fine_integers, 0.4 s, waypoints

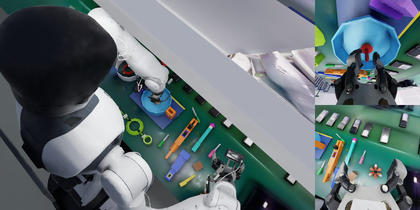R 350 -460 164, 75 28 -60, 34 -94 0, 120. L 360 -6 57, 1 0 -100, 95 32 1, 30. Camera 54 -318 1131, 24 25 -94, 71 -70 0
35036,-46038,16443,-26367,-4639,-13132,12020,35953,-629,5701,18212,25508,104,3004

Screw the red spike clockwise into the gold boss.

35036,-46038,16443,-26367,-4639,-13132,12020,35624,-441,5793,18247,25484,64,3048
